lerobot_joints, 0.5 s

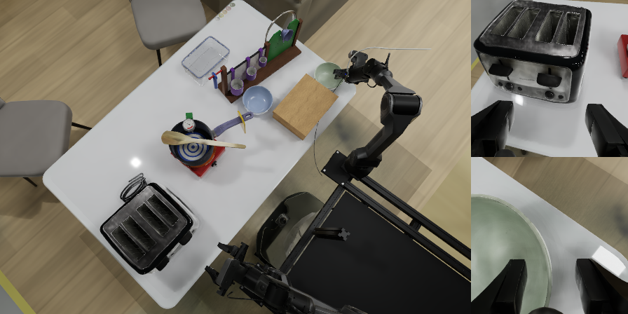R joints -54 102 -60 23 29 -8, 263 -575 48, 34 -18 -92, -82 -53 -20, 38. L joints 16 36 -38 -3 42 4, 204 334 240, 82 21 -53, 20 -98 -9, 60. Camera 216 227 1154, 16 -19 -97, -77 -64 0
{"right_j1.pos": -53.7, "right_j2.pos": 101.9, "right_j3.pos": -60.2, "right_j4.pos": 23.2, "right_j5.pos": 29.5, "right_j6.pos": -7.7, "right_grip.pos": 44, "left_j1.pos": 16.2, "left_j2.pos": 35.6, "left_j3.pos": -37.8, "left_j4.pos": -2.9, "left_j5.pos": 41.9, "left_j6.pos": 4.0, "left_grip.pos": 70}

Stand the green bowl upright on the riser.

{"right_j1.pos": -53.5, "right_j2.pos": 101.9, "right_j3.pos": -59.9, "right_j4.pos": 23.4, "right_j5.pos": 28.6, "right_j6.pos": -8.3, "right_grip.pos": 44, "left_j1.pos": 16.2, "left_j2.pos": 35.6, "left_j3.pos": -37.8, "left_j4.pos": -2.9, "left_j5.pos": 41.9, "left_j6.pos": 4.0, "left_grip.pos": 70}
